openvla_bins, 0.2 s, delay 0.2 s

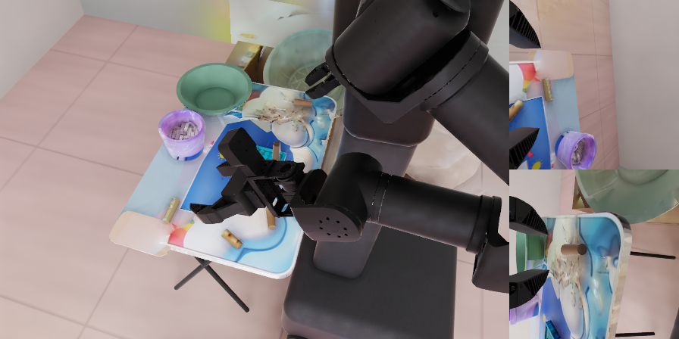R 151 -225 1224, -71 39 59, -8 78 -62, 46. L -102 40 874, -74 3 67, 46 -71 54, 94. Camera 892, 0 -62 -79

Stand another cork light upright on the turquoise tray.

126 131 132 128 128 128 125 128 128 128 128 128 128 255
